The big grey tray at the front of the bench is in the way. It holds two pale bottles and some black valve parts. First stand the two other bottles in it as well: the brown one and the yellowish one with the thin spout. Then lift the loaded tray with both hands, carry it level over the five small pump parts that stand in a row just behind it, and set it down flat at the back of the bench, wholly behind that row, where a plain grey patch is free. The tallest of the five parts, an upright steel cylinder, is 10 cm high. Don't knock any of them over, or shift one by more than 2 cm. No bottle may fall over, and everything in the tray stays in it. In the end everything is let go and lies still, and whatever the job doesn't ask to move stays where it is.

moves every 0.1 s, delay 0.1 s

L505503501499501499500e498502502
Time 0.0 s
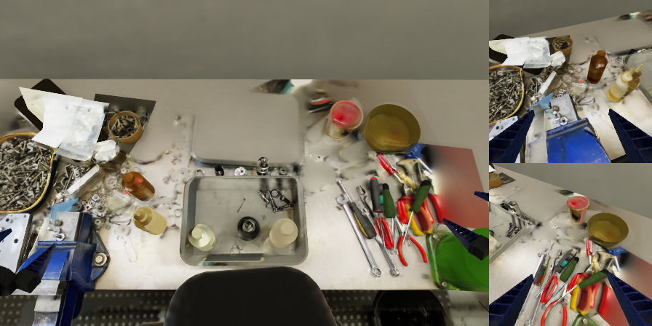C569 R615659287453557567583501556104e609597190 L386659271525557578595500469104e394620158

L519509505497505497500e492509508
L538518509495511496500e484517517
L552523511493515496500e479522525
L561524510491517497500e475524534
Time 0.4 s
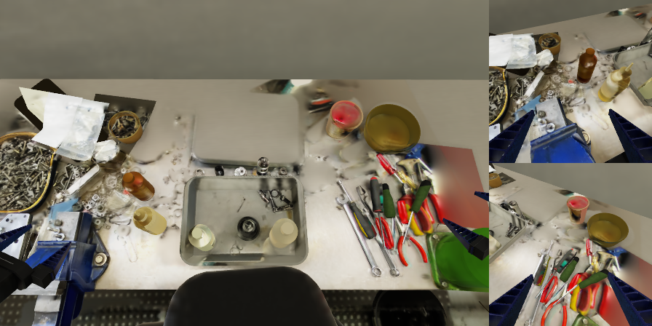C569 R615659287453557567583501556104e609597190 L398665275537561571591493459104e388625164

L563524508490519500500e474524541
L559522505490519504500e475520546
L549518503491517508500e478515548
L538515502493514511500e482509547
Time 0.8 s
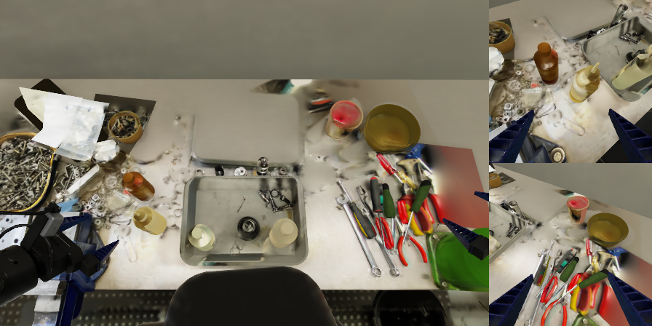C569 R615659287453557567583501556104e609597190 L420675278548572550579489440104e379632180

L526511503496511513500e486504543
L517507503498508512500e490500536
L510504503499506510500e493498528
L505502502500503507500e496498517
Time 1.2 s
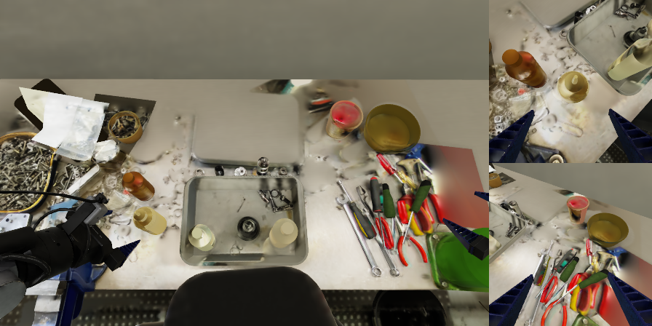C569 R615659287453557567583501556104e609597190 L427678280540582541573498431104e373633194

L502500500500501503500e498499507
hold
hold
hold
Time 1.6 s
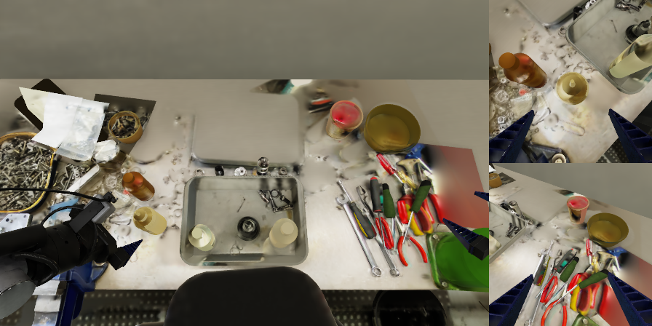C569 R615659287453557567583501556104e609597190 L428679280539583541572500431104e373634198

hold
L501504502e500502503
L504513507e501510507
L509524512500499499500e503519512
L515531514e506525516
L520533512e507525518
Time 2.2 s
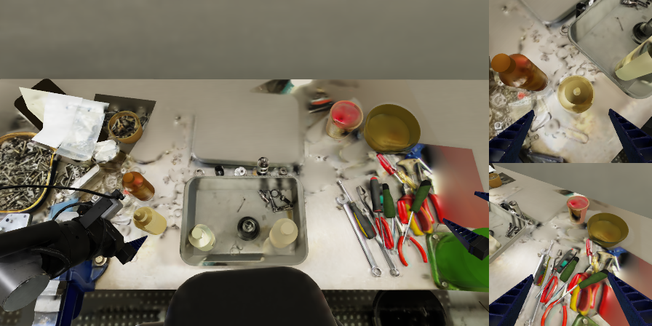C569 R615659287453557567583501556104e609597190 L430687284538583541573501431104e374639201

L520528509499501499500e506521518
L515518505e505513513
L507508503e502506506
L503502501
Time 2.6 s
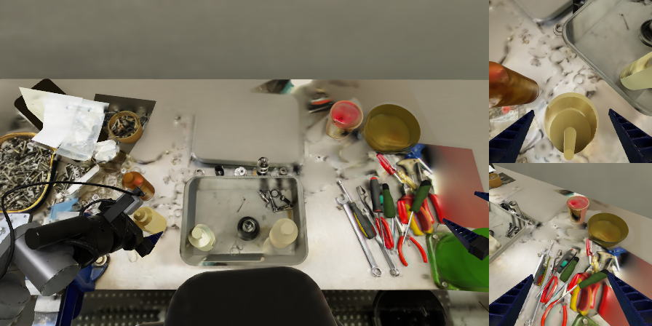C569 R615659287453557567583501556104e609597190 L436695287539583540572500430104e375645206

hold
hold
hold
L501500500500500500460
L500500500500500500460
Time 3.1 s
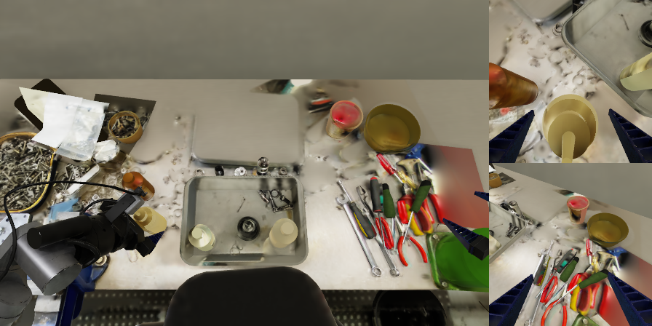C569 R615659287453557567583501556104e609597190 L436695287539583540572500431090e375645207

L500500500500500500460
L500500500500500500460
L500500500500500500460
L500500500500500500460
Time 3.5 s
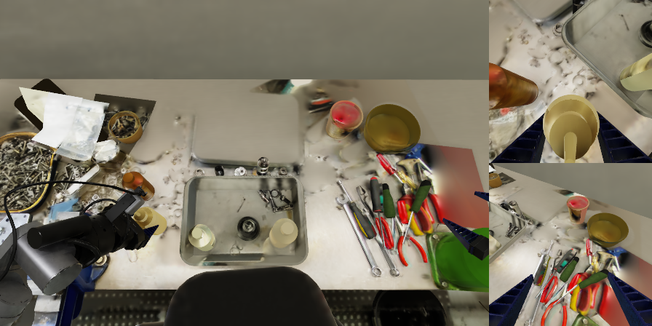C569 R615659287453557567583501556104e609597190 L436695287539583540572500431059e375645207

L500500500500500500460
L500494500
L500488500
L499484501
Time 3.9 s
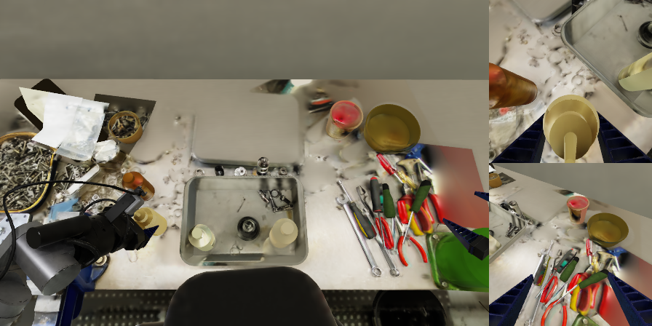C569 R615659287453557567583501556104e609597190 L436693287539583540572499431059e375644207

L499484501
L499484501
L499484502
L500484502
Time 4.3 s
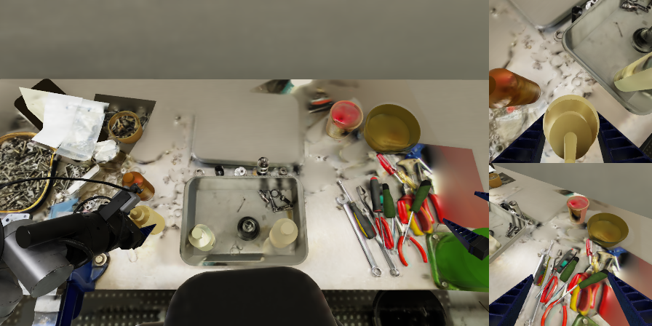C569 R615659287453557567583501556104e609597190 L436687287539583540572499431059e374641209

L500484501
L499488501
L499489501
L499487501
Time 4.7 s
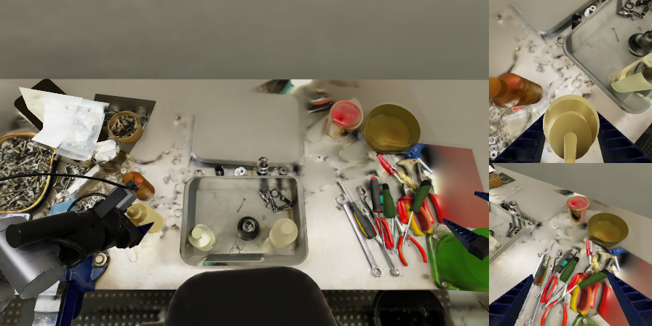C569 R615659287453557567583501556104e609597190 L436682287539583540572499431059e373639210

L499484501
L499484501
L499484502
L499484502
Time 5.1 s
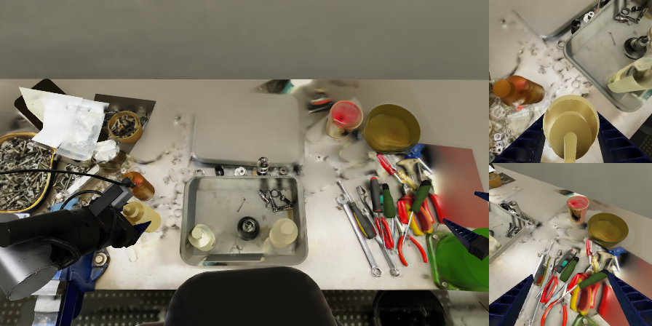C569 R615659287453557567583501556104e609597190 L436676287539583540572499431059e372636212

L498490502
L498496502
L499499501
hold
